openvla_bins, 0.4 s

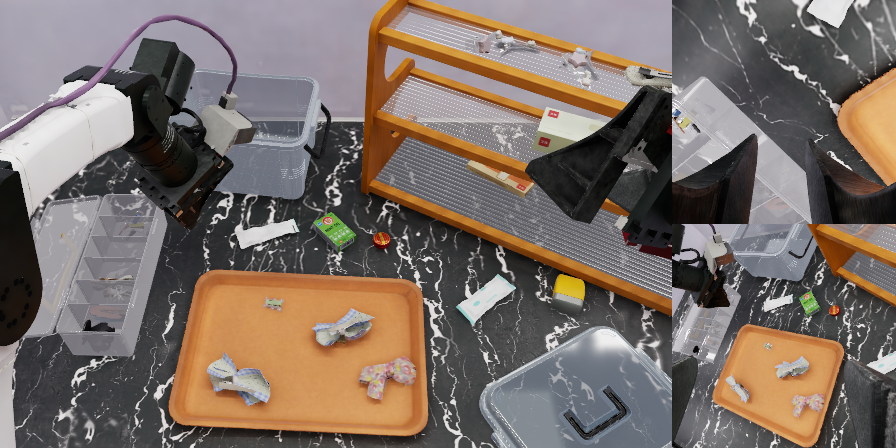R 202 -41 528, -42 -53 74, 82 12 56, 92. L -204 -12 853, 18 36 91, 72 58 -37, 29. Camera 734, 0 -65 -76

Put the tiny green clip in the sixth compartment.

128 128 128 128 128 128 255 154 146 122 119 156 176 83
